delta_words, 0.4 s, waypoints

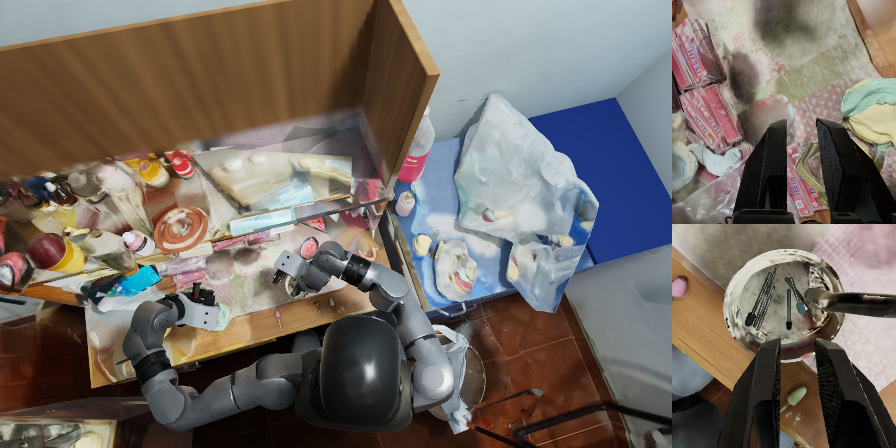R -64 1010 164, -20 98 5, 52 7 85, 17. L -278 961 122, 39 85 35, -17 43 -89, 15. Camera 1081, 1 95 30, 100 -1 0

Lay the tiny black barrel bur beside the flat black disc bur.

R left 2 down 4 near 2 tipright 3 close 1 L right 0 tipaway 0 open 1
